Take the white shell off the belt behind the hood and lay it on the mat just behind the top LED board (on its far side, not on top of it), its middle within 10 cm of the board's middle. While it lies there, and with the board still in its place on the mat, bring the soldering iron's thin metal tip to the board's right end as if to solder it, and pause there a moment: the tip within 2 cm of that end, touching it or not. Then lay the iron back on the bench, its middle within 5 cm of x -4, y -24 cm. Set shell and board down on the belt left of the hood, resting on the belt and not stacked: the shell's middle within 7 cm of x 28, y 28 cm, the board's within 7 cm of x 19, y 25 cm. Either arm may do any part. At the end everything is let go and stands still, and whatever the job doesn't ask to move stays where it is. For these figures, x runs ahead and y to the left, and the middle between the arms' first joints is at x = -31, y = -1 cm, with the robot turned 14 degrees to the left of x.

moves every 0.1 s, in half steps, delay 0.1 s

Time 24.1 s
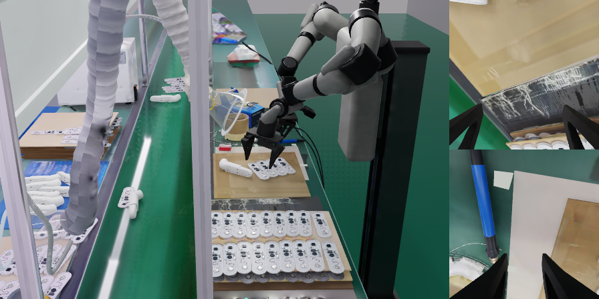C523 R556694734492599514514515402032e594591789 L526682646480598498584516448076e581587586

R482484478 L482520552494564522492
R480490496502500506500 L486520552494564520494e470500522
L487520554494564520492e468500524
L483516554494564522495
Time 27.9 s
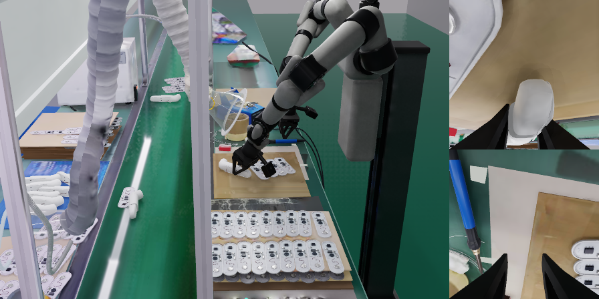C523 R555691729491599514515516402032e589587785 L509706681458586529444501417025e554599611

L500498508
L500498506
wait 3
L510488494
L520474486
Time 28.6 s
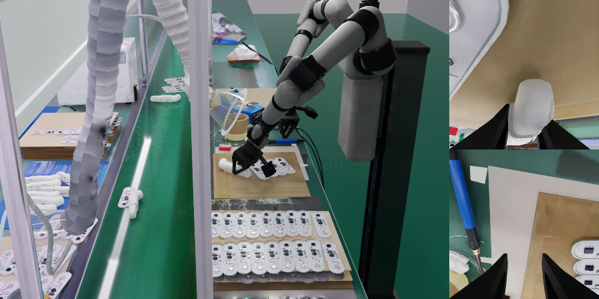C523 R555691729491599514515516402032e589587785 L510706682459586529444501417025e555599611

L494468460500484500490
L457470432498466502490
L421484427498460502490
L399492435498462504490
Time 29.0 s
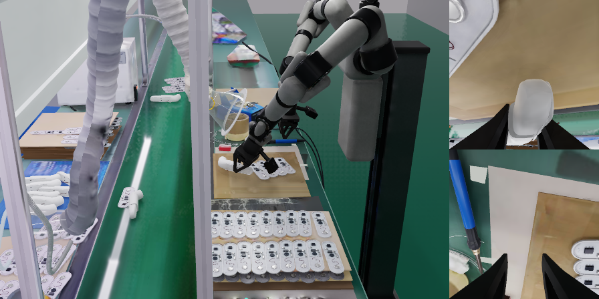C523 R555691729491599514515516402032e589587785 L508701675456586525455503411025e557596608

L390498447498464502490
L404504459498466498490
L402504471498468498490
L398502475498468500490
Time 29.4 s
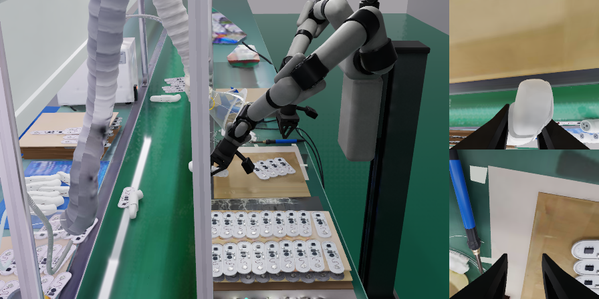C523 R555691729491599514515516402032e589587785 L485699665449586512480501402025e554599610

L400504479500466498490
L402506483500466496490
L402512485498462498490
L404518489498458498490
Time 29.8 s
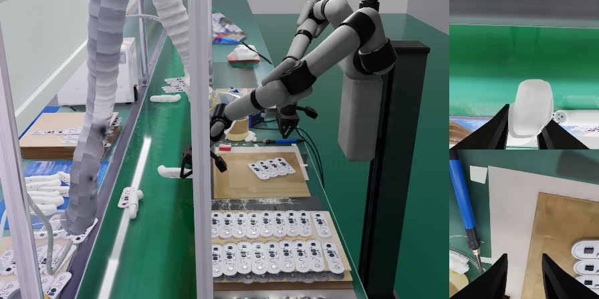C523 R555691729491599514515516402032e589587785 L462699659448585498506501400025e548605622

L436538499500468496490
L466550510500478496490
L496548518502490494490
L514540524502500494490
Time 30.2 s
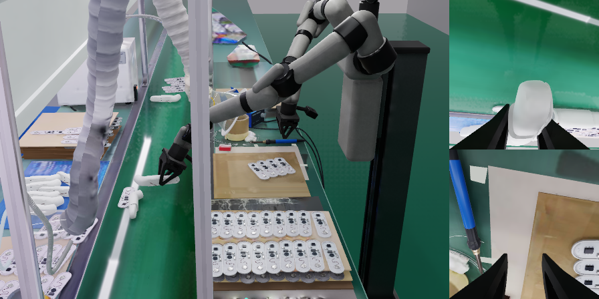C523 R555691729491599514515516402032e589587785 L448704655450585484529499404025e543613641

L508520512
L502506498
hold
L498496496
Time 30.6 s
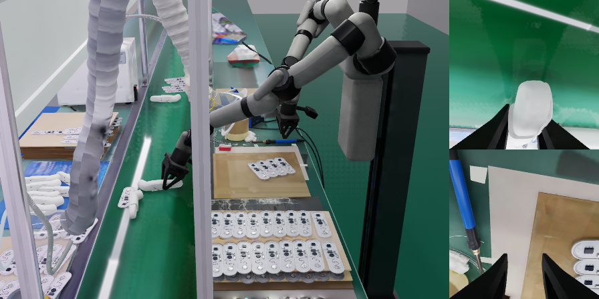C523 R555691729491599514515516402032e589587785 L449708658452587486529501404025e543616644

L498496496
hold
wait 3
L498498500500500500528
L498498500500500500528
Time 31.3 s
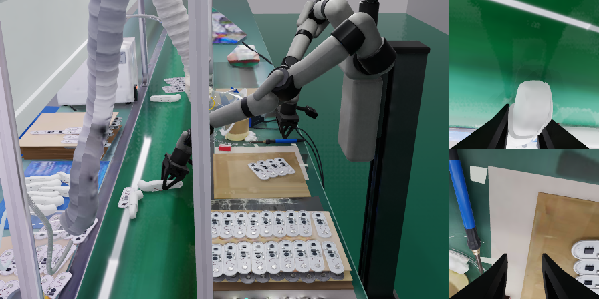C523 R555691729491599514515516402032e589587785 L449708657452586486528500404026e543616644

L500500500500500500524
L502502498500500500506
L506482498
L508460500
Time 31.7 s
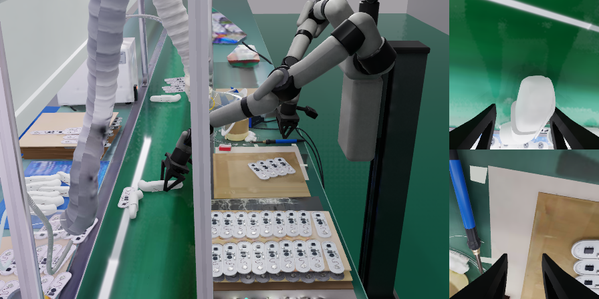C523 R555691729491599514515516402032e589587785 L451708658453587486528500404051e543614643

L514430494504488502500
L528418490508480502500
L570448473512466496512
L596478455514452492512
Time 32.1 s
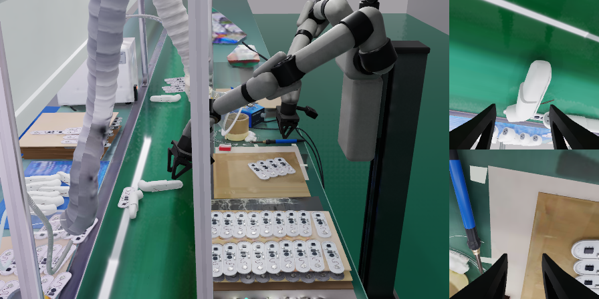C523 R555691729491599514515516402032e589587785 L457697661454588487536505407054e545603633

L616500453514450488514
L616502467514454488509
L612498479516456490511
L612498487516456490508
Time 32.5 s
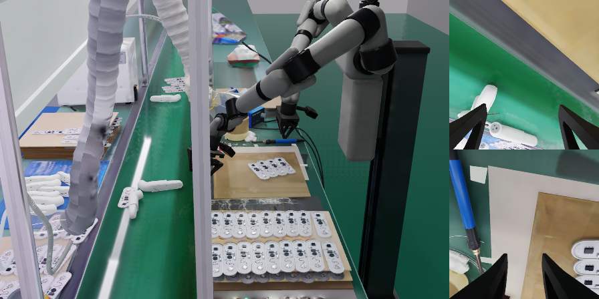C523 R555691729491599514515516402032e589587785 L481696655466593484565511425071e551596616

L616502497516452486512
L616502511516446484509
L614508529518444482509
L612514543522442480506
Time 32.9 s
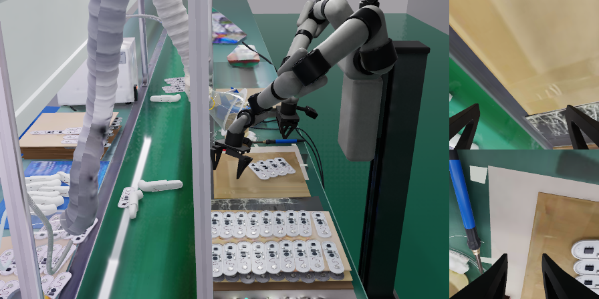C523 R555691729491599514515516402032e589587785 L504696657480597486589512455085e556596608

L600524545522440482500
L592538543520440482500
L572542531516452484500
L552538524512466488500
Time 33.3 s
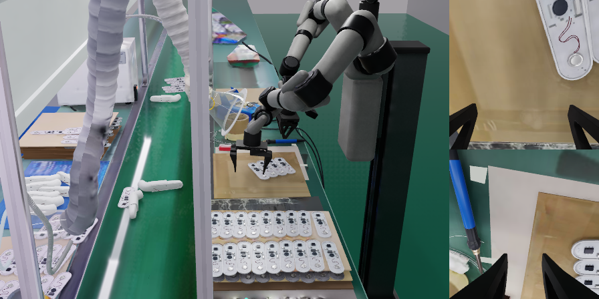C523 R555691729491599514515516402032e589587785 L522700666495600496600505496088e558609605

L526520510506482494500
L514510504502494496500
L504502500
hold
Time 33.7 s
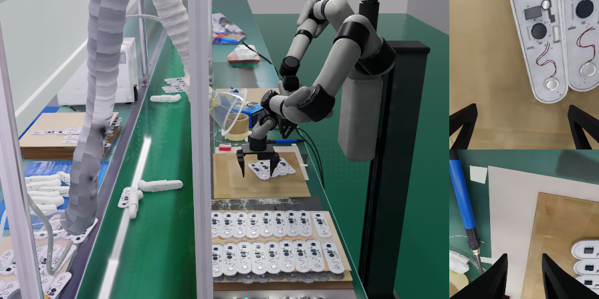C523 R555691729491599514515516402032e589587785 L527703668500600500600500507088e560618605

hold
L502504502
L502506504
L504508506
L504510506
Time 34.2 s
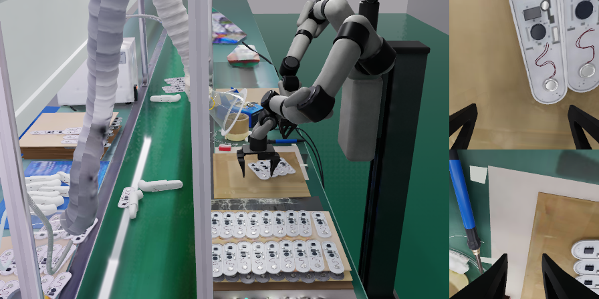C523 R555691729491599514514516402032e589587785 L527704668500600500600500508088e560618605

L502514502
L502512502
L502510502
L500512502
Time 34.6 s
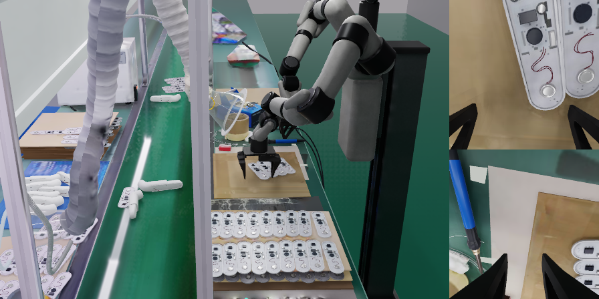C523 R555692729491599514514516402032e589587785 L528705669501600500600499508088e560620605

L500510500e494494506
L498506504e492492508
L496500512
L494500512
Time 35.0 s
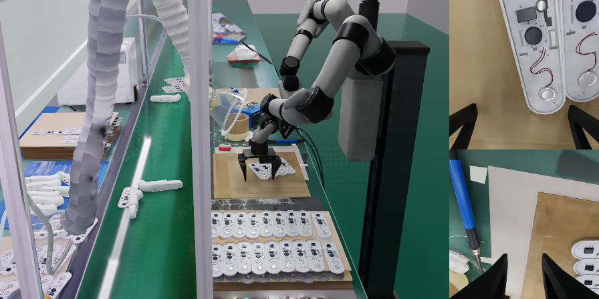C523 R555692729491599514514516402032e589587785 L528707669501600499600499509088e559619606

L496500508500502502490
L496500504500502502490
L494500506500502502475
L492502504500502502480
